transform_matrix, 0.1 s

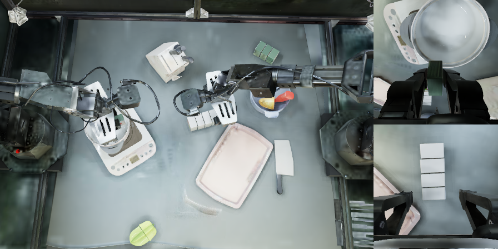R 82 -53 66, -6 18 -98, 96 28 0, 63. L 20 208 147, 9 -27 -96, 94 35 -1, 19. Camera -262 26 1064, 29 0 -96, 2 -100 1
right matrix: -0.270 0.961 -0.058 0.082 0.943 0.277 0.184 -0.053 0.193 -0.005 -0.981 0.066; gripper: 0.063
left matrix: -0.342 0.936 0.088 0.020 0.895 0.353 -0.273 0.208 -0.287 -0.015 -0.958 0.147; gripper: 0.019

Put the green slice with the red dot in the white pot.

right matrix: -0.276 0.959 -0.062 0.079 0.939 0.283 0.196 -0.048 0.206 -0.004 -0.979 0.069
left matrix: -0.374 0.922 0.097 0.030 0.889 0.386 -0.246 0.238 -0.264 -0.006 -0.965 0.114; gripper: 0.005
